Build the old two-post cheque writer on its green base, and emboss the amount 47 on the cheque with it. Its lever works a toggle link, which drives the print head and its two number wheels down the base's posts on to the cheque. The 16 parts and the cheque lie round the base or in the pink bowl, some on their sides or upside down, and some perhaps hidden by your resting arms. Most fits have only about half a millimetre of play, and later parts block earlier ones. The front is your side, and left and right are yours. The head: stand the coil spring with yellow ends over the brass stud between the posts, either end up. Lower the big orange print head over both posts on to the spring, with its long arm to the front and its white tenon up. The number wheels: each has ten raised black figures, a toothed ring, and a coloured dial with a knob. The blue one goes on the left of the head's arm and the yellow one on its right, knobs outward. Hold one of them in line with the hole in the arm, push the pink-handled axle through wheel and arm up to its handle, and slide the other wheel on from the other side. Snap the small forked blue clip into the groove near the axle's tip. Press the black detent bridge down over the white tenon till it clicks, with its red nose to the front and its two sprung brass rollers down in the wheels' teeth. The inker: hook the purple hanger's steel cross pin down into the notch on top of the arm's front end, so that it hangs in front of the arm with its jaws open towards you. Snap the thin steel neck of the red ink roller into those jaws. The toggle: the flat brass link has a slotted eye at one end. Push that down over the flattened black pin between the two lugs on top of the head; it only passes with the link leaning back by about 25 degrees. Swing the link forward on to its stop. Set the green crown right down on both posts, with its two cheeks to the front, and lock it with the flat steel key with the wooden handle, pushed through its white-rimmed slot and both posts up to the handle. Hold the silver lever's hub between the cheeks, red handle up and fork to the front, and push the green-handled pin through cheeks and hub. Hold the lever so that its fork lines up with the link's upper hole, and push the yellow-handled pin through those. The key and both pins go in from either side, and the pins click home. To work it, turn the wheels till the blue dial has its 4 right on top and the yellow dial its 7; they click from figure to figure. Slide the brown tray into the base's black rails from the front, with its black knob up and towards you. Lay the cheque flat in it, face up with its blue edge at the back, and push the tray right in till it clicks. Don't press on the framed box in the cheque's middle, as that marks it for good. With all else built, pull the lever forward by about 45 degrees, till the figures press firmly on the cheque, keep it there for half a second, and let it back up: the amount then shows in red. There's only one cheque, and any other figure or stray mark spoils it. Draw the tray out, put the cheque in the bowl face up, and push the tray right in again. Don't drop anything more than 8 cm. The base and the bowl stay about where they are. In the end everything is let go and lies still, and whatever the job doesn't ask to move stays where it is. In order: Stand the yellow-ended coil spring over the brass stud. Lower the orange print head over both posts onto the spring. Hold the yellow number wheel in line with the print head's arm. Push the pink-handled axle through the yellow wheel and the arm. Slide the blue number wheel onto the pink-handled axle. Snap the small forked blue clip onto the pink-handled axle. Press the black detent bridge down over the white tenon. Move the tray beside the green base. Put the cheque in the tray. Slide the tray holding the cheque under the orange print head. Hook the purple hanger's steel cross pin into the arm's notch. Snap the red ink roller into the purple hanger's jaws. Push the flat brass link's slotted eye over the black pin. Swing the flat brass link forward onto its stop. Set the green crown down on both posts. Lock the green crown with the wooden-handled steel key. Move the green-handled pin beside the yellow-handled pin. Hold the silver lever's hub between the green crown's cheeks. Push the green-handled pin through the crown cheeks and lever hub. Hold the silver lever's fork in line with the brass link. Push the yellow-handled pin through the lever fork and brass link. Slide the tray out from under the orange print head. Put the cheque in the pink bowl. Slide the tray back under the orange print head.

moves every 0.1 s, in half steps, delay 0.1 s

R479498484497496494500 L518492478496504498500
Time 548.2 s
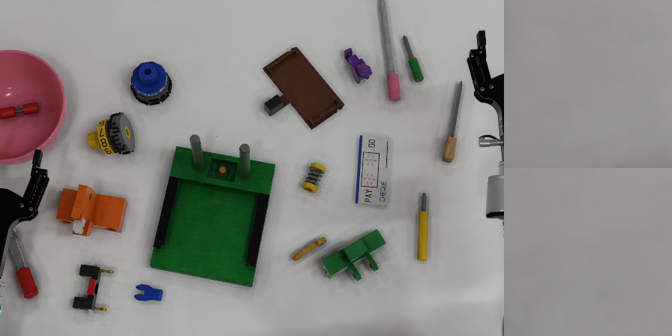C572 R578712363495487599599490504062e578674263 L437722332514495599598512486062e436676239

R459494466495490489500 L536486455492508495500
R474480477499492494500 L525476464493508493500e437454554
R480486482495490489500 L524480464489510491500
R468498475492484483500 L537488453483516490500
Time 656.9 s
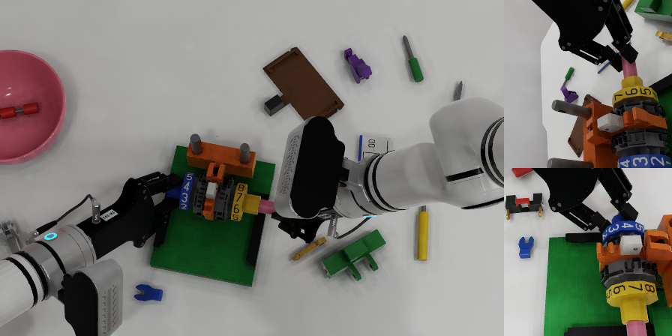C572 R513741318453588510520500598014e561617299 L483741325565550558490581442029e411656251

R496498500
R496498500
R496498500
R496498500
R496500500
R496500500
R496498500
R496498500
hold
R496500500
R496500500
hold
R500500502
R502500502
R502500500500500500514
R502500500500500500513
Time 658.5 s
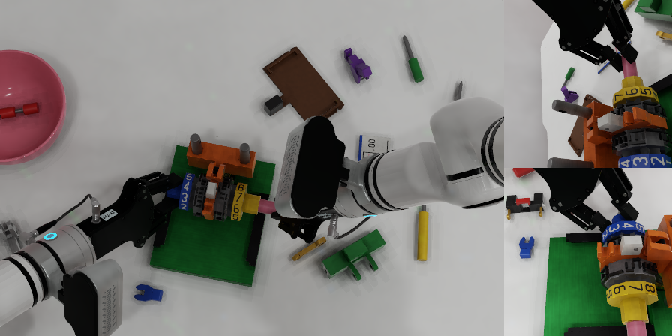C572 R513741318453588509519500598015e561617299 L483741325565550558490581442029e411656251

R502500500500500500511
R512504503
R512506503
R512506503
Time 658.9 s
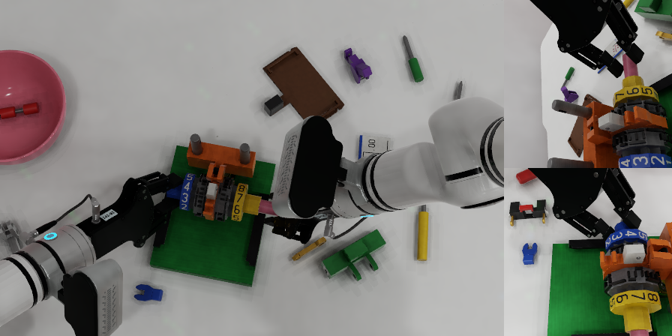C572 R512740318452587509519500598026e561617299 L483741325565550558490581442029e411656251

R512506501
R512506501
R512506501
R512506501
R512506501
R512506501
R508504501
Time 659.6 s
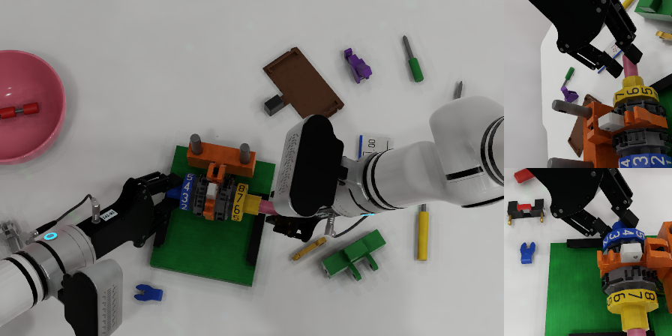C572 R512740319452587509519500598026e561617299 L483741325565550558490581442029e411656251

R506502499
R504502498
hold
hold
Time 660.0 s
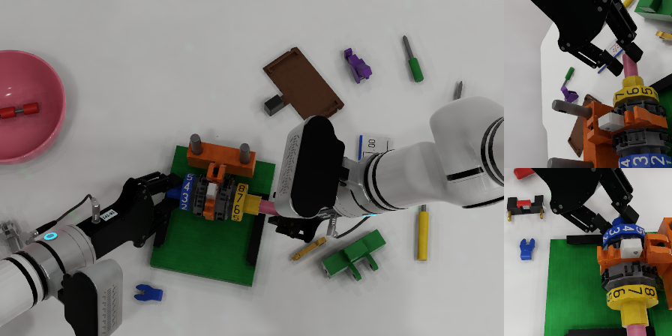C572 R513741318453588509519500598026e561616299 L483741325565550558490581442029e410656250

hold
R510480497 L485488487
R519458492 L472478475
R492456483 L460474478502500502500
R463466468 L457472484502502504500
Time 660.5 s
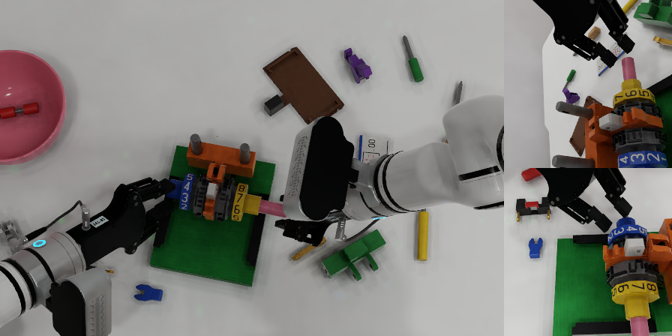C572 R514736316453588509519500598026e564613299 L480738322565550558489581442029e407654248

R459478464500500502500 L465474489
R471500465498504502494 L458476496506508505500
R464516460500502502494 L450474501509514509500
R450518451e385498489 L445472509509516511500
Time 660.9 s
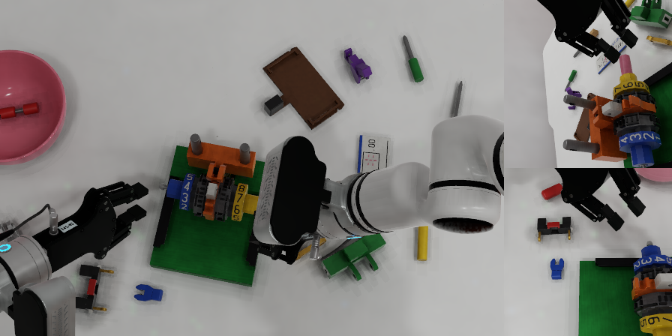C572 R506733309452587509517499599023e565612299 L472732320566550556485582445029e402647247

R442518454502500504500 L457474510511518509500
R444524455501498506500 L463480507513520511500
R455528449 L470484503511518511500
R456536456 L469482505511518511500
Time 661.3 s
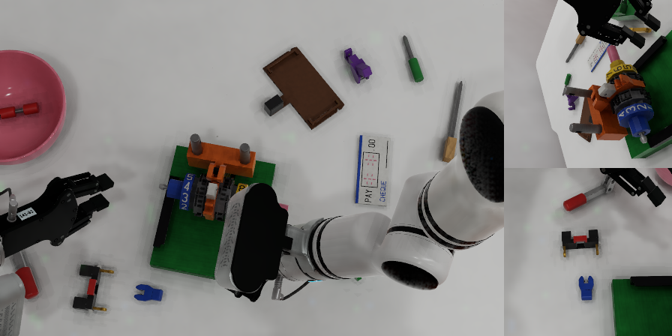C572 R496737300449585510518499598021e547615296 L464728321569551552472584454029e400640251

R461544462500496502500 L469482505511520509500
R467544465 L469484505511518509500
R482530476 L482490504507510507500
R493514489 L480488502504508504500
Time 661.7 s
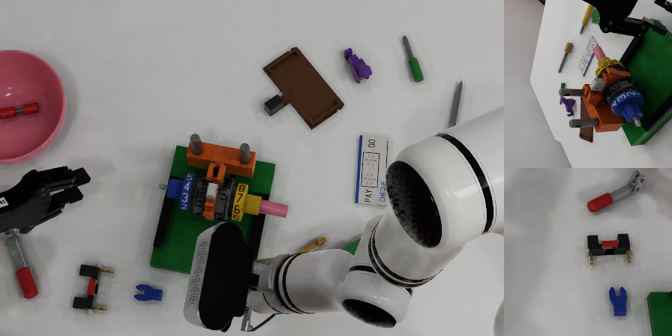C572 R488745293448585509516499599021e538622292 L458725322571552547461585465029e400637254

L474484504504508502500
L471484505506506505500
L480488502504506502500
L484490500502506502500
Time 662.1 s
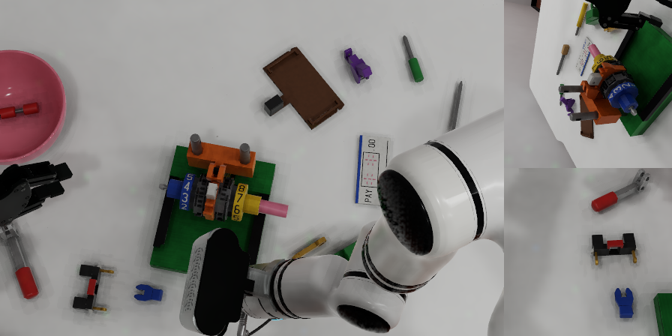C572 R487746293448585509516499599021e537623292 L453722323572552545458585469029e401636255

L488492503
L490492501502504500500
L486494503504504502500
L490494501
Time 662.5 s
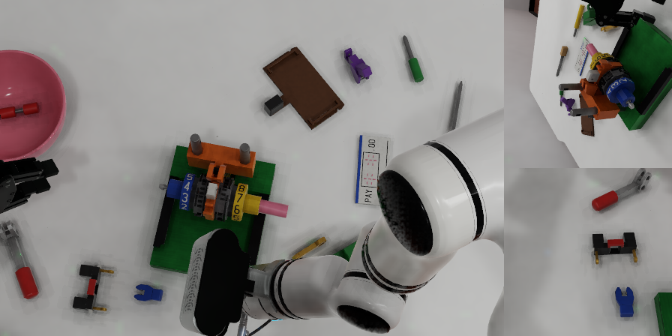C572 R488746293448585509516499599021e537623292 L449721323573552544456585471029e401636256

L494494499
L496496500
hold
hold
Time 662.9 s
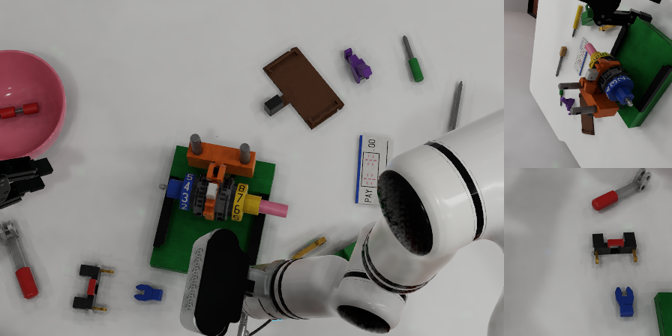C572 R488746293448585509516499599021e536624291 L448720323573552544455585472029e401636256

hold
R480510502
R463518505500502500500
R458518500500502502500
R476512498
R482512498
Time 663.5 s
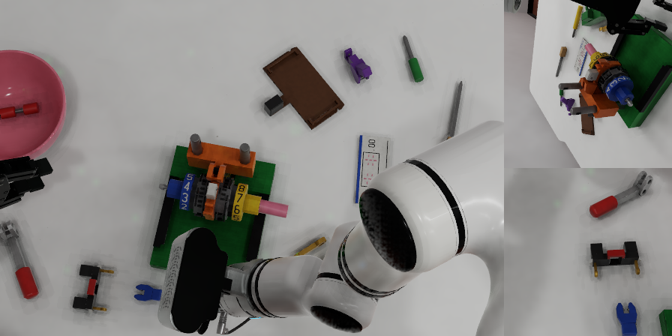C572 R482749294448585510517499599021e534627290 L448720323573553544455585472029e401636256

R484516500
R484514498
R488512497
R488512499500502500500
